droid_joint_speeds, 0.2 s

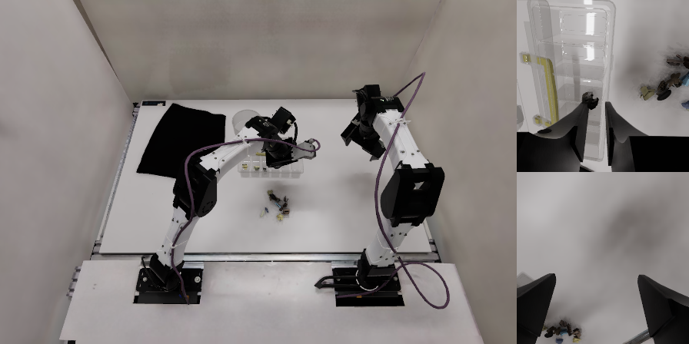R joints 2 106 100 -68 17 44, 388 -316 166, 29 -29 -91, -70 -71 1, 86. L joints -41 129 119 -57 11 47, 376 -43 105, 17 -41 -90, -98 -2 -18, 18. Camera -183 23 954, 52 1 -85, 0 -100 -1

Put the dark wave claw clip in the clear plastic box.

[0.00, 0.00, 0.00, 0.00, 0.00, 0.00, 0.01, 0.02, 0.06, -0.20, 0.24, 0.02, 0.02, 0.87]
